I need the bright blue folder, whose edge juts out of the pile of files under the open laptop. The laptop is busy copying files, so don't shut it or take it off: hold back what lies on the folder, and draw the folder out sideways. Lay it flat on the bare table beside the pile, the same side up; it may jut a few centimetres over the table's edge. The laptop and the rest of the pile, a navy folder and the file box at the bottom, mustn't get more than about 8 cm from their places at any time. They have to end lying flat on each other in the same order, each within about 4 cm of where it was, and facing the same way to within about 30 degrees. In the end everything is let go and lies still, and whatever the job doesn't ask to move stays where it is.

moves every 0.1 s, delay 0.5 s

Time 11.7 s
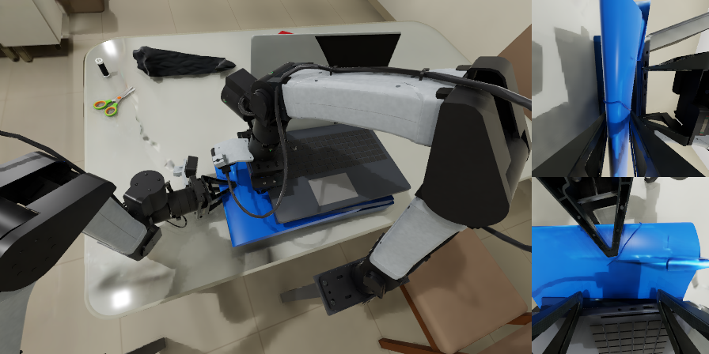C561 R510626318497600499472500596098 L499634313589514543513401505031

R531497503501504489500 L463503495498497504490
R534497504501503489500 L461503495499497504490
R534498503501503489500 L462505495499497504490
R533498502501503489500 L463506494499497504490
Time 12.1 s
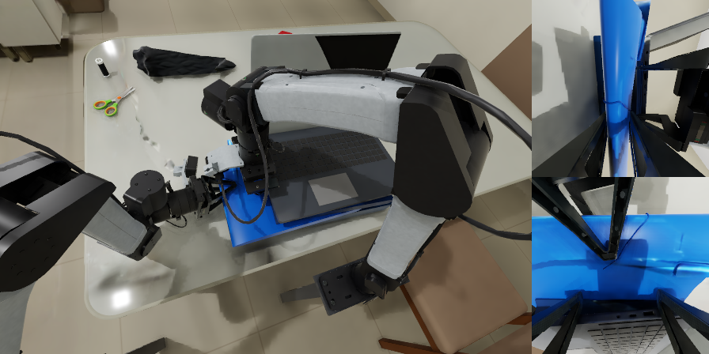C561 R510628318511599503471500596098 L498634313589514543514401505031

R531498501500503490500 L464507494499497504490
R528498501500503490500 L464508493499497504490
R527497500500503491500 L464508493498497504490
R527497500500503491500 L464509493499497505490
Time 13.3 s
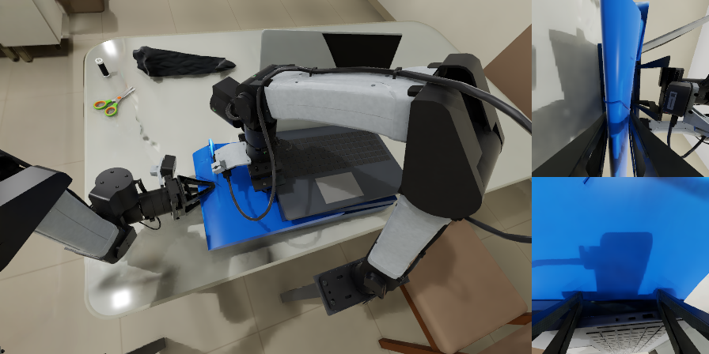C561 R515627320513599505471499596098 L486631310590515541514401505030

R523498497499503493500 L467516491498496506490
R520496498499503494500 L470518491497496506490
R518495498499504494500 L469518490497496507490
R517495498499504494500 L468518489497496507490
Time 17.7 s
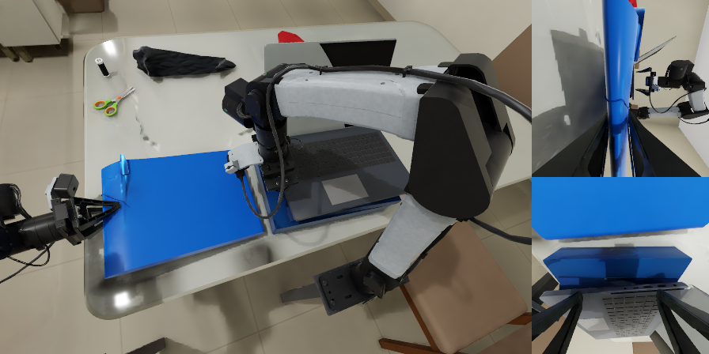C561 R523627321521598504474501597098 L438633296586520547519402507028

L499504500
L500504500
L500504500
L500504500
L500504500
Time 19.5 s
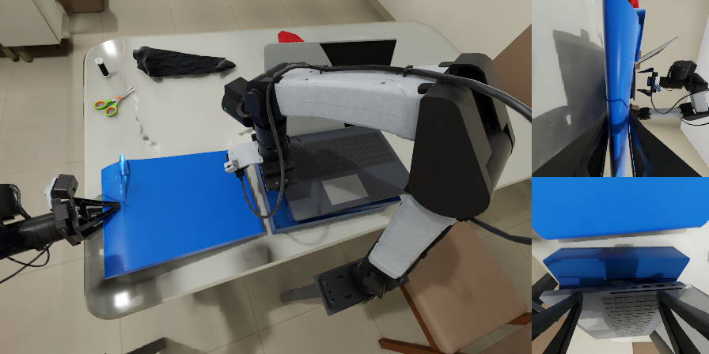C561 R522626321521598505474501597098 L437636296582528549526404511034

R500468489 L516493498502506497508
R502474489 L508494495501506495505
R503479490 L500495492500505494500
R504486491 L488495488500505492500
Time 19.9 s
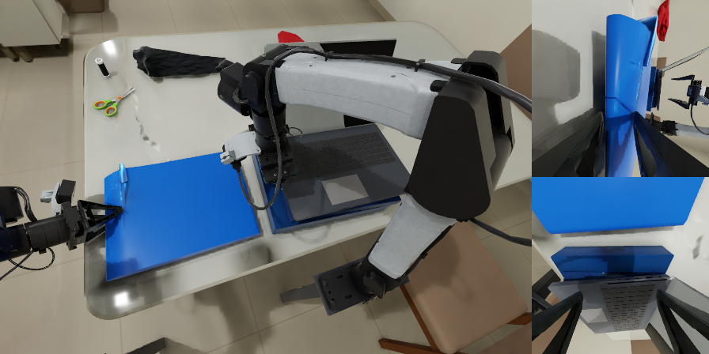C561 R521620322520598506474500596098 L434645296573546551542411519042

R503490492 L478494484500504491500
R502493494 L473488482499503490505
R501494495 L478481481500504489505
R500494495 L492471482500505487521
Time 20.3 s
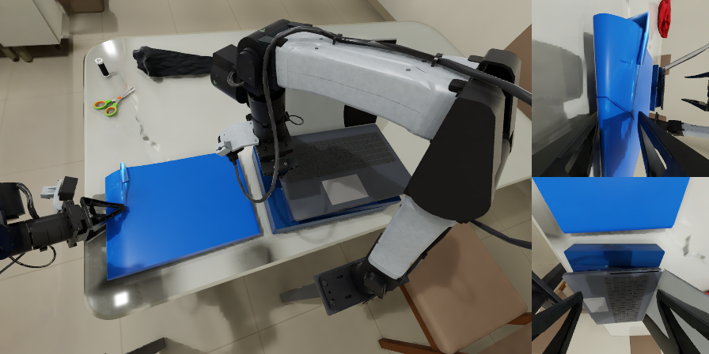C561 R519611321521598505473501596098 L435644297571549550548414516053

R499494496 L503464486501505485519
R499494496 L508460491502504484511
R500495498 L510462495503502484500
R500496499 L510455504508500482523
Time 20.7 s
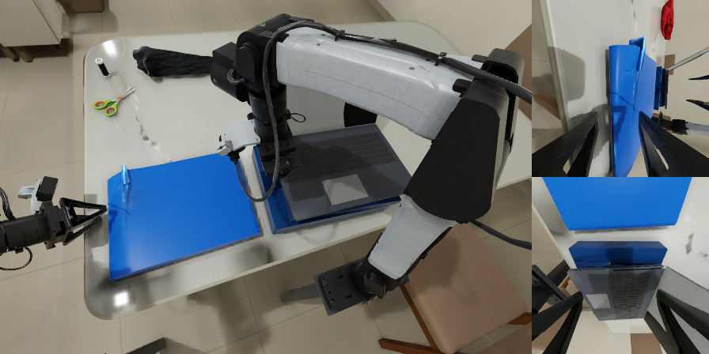C561 R520610320522597504473502596098 L423643295568553550553417517056

L511451512512499482523
L510451515513498482512
L510452517513498482500
L510453517513498482500
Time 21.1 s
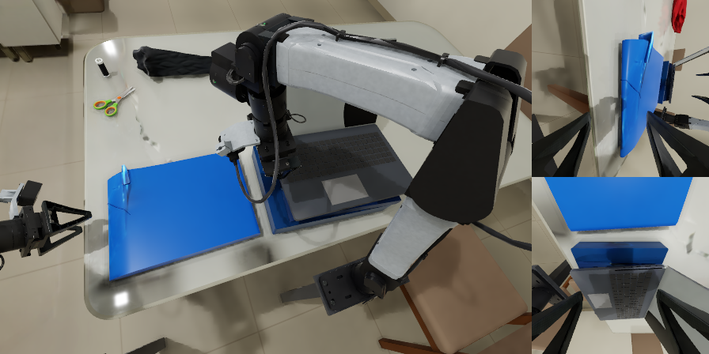C561 R519609319522597504474502597098 L418642289568559543556420521076

L509453518513497482500
L509452518514497482500
L509455518514497482500
L510458518514497481500
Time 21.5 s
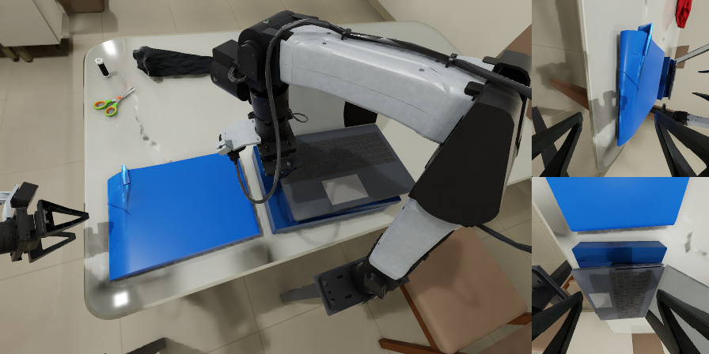C561 R520608319521598504475501597098 L418639286569561540557421523098

L510461518513497481500
L510462518513497481500
L510462519514497482500
L509462519514496482500
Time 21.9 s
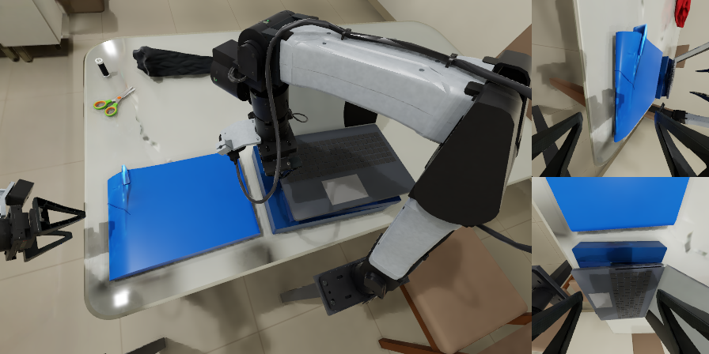C561 R520608319521598504475501597098 L418636286569561539558421523098

L510464518514496482500
L511465516513497482500
L512468515512497482500
L511472513511497483500
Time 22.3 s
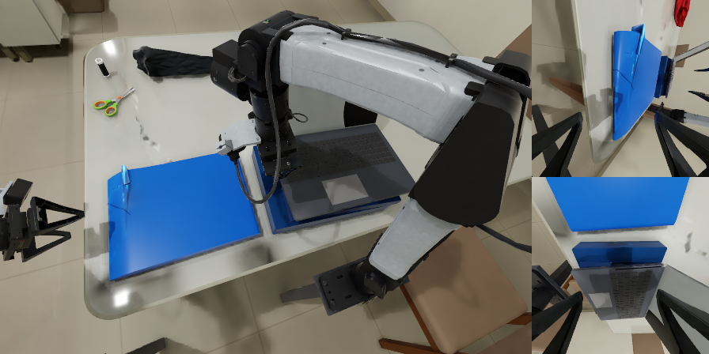C561 R520608319521598504474501597098 L418635286569561539557421523098

L511476510510498485500
L510479508509498487500
L508483507507499489500
L507486506506499491500
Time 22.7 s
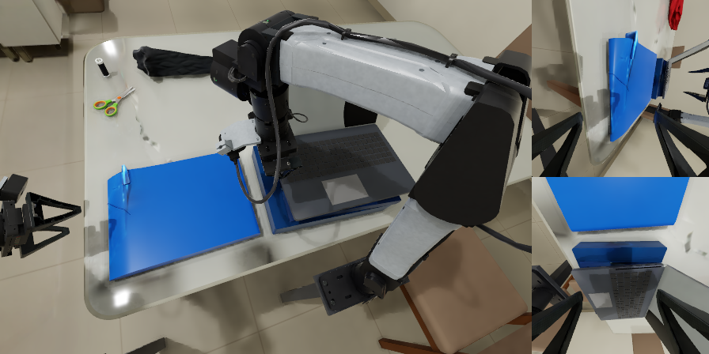C561 R520608319521598504474501597098 L418633288570559541556419521098

L505489504505499493500
L504492503504500494500
L503495502503500496500
L502498501
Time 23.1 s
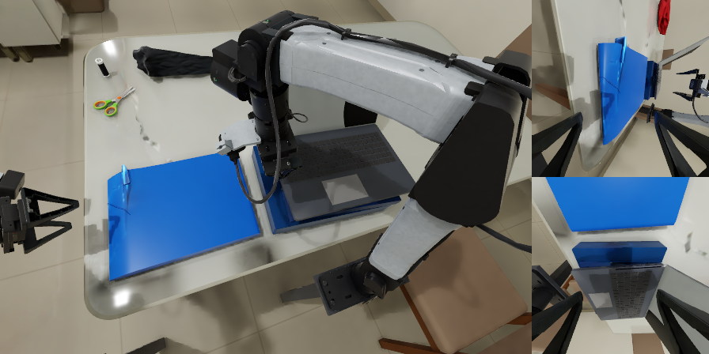C561 R520608319521598504474501597098 L419629290573552544550415518098

hold
hold
L500502499
L500503499
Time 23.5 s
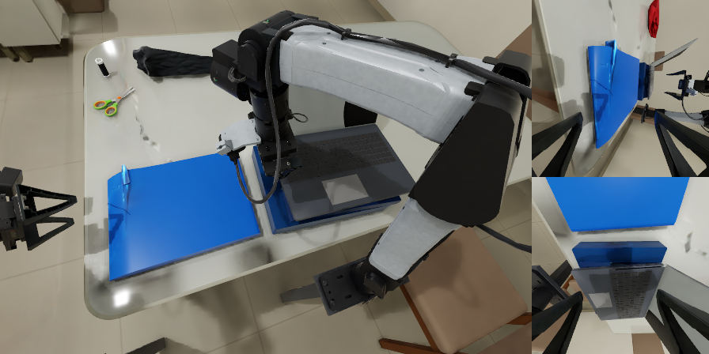C561 R520608319521598504474501597098 L420627291575546547544412515098

L500503499
L500503499
L500502499
L500502499
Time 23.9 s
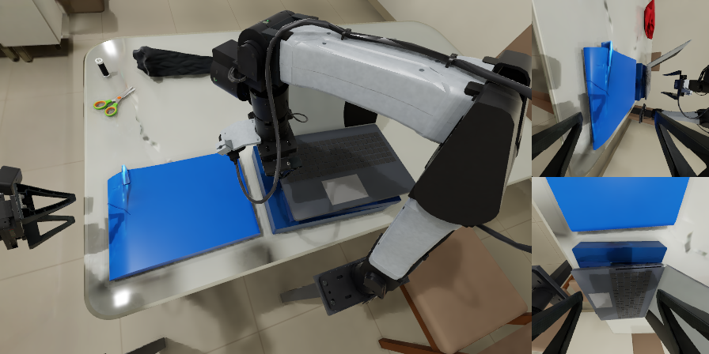C561 R520608319521598504474501597098 L421626291576544548543411514098

L500502499
L500502499
L500502499
L500502499
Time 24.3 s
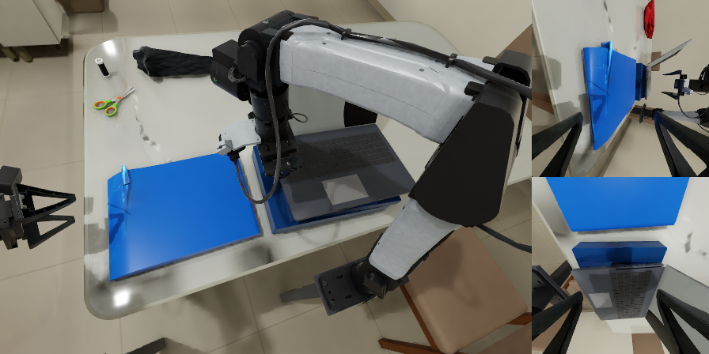C561 R520608319521598504474501597098 L421626291576544548543411513098

L500502499
L500502499
L500502499
hold
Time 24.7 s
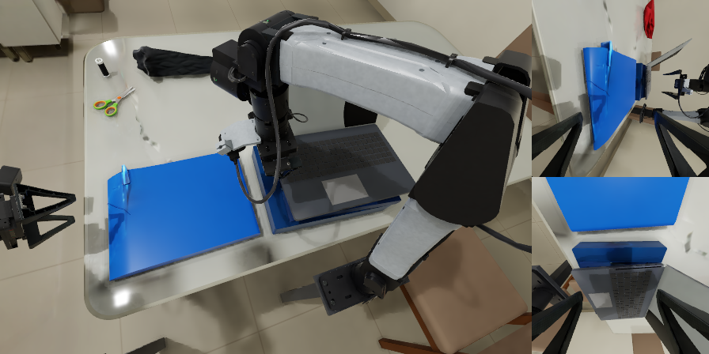C561 R519608319521598504474501597098 L421626291576544548543411513098

hold
hold
hold
hold
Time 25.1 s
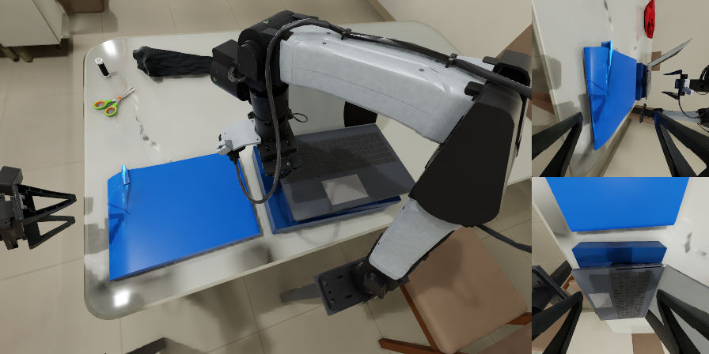C561 R519608319521598504474501597098 L421626291576544548543411514098

done
